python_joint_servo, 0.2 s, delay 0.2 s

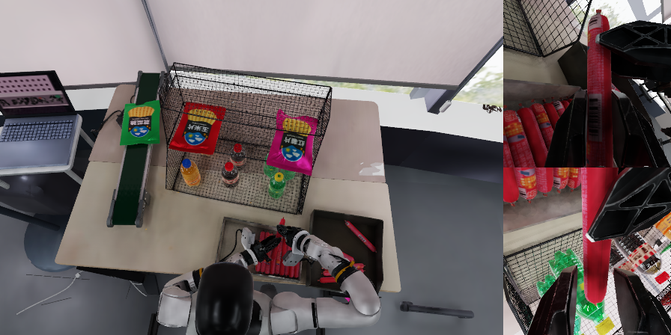R joints -44 -104 55 -31 -43 -20 6, 263 -141 115, 56 50 -66, -6 82 57, 25. L joints -20 17 -59 -16 -68 -3 18, 232 -127 93, 59 -80 -7, -50 -43 75, 15. Camera -10 -43 1113, 44 1 -90, 5 -100 1
right.servo_j([-0.769, -1.823, 0.959, -0.545, -0.753, -0.349, 0.109])
right.gripper.move(0.025)
left.servo_j([-0.356, 0.302, -1.034, -0.283, -1.179, -0.045, 0.307])
left.gripper.move(0.015)

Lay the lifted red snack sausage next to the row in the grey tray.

right.servo_j([-0.762, -1.878, 0.961, -0.557, -0.728, -0.354, 0.073])
right.gripper.move(0.036)
left.servo_j([-0.357, 0.301, -1.035, -0.283, -1.179, -0.045, 0.307])
left.gripper.move(0.008)
